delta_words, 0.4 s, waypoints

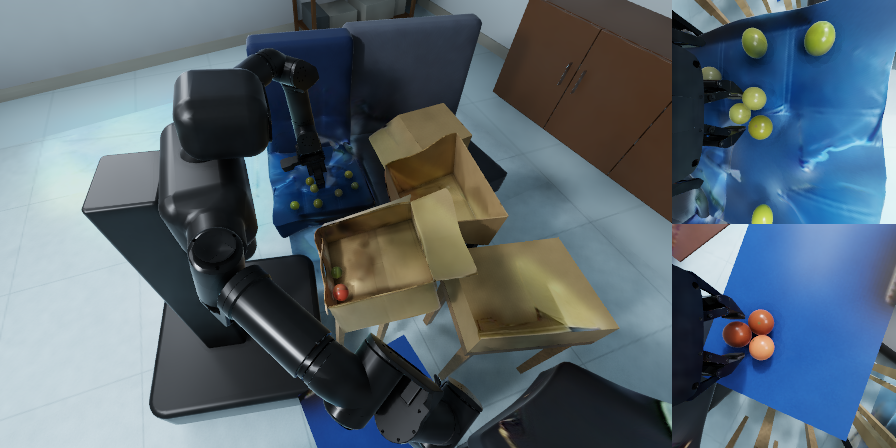R 229 1064 128, -1 100 0, 68 1 74, 53. L -64 1102 1042, 16 99 4, -21 0 98, 45. Camera 1126, 0 80 60, 100 0 0

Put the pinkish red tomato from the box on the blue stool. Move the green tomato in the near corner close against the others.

R left 14 up 74 away 27 tipnear 1 ccw 7 open 10 L right 25 up 48 near 19 tipnear 2 ccw 15 tipleft 3 open 9
